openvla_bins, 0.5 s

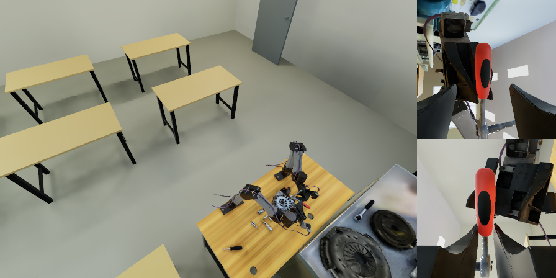R 650 452 1352, 83 -44 33, -6 53 85, 18. L 684 445 1374, -1 60 -80, 33 -75 -57, 64. Camera 1641, 0 -65 -76

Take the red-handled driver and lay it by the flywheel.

128 128 128 128 128 128 0 129 139 119 130 128 126 187
